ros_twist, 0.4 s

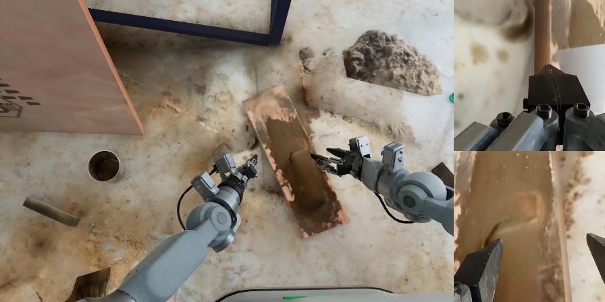R 391 -69 59, 48 52 -70, 33 -85 -41, 59. L 389 111 50, 64 -43 -64, 27 -66 70, 0. Camera 157 198 1125, 23 -1 -97, -4 -100 0

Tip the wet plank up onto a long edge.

right_twist: {linear: {x: 0.026, y: 0.010, z: 0.003}, angular: {x: 0.00, y: 0.00, z: 0.00}}
right_gripper: {position: 0.058}
left_twist: {linear: {x: -0.049, y: -0.016, z: 0.004}, angular: {x: 0.00, y: 0.01, z: 0.00}}
left_gripper: {position: 0.000}
